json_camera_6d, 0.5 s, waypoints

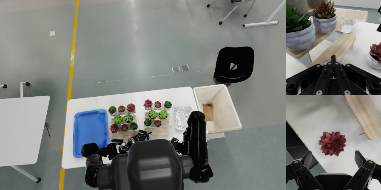R 185 397 1208, -28 23 93, 52 -78 35, 88. L 58 310 1273, 78 -26 56, 52 77 -36, 0. Camera 1356, -1 -41 -91
{"right": {"position": [0.185, 0.397, 1.208], "rotation": [-0.809, -0.580, -0.094, 0.519, -0.781, 0.348], "gripper": 0.088}, "left": {"position": [0.058, 0.310, 1.273], "rotation": [0.341, -0.576, -0.743, 0.520, 0.774, -0.361], "gripper": 0.000}}

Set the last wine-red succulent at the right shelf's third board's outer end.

{"right": {"position": [0.169, 0.414, 1.263], "rotation": [-0.808, -0.579, -0.108, 0.512, -0.782, 0.356], "gripper": 0.088}, "left": {"position": [0.056, 0.310, 1.275], "rotation": [0.346, -0.577, -0.740, 0.523, 0.773, -0.358], "gripper": 0.000}}
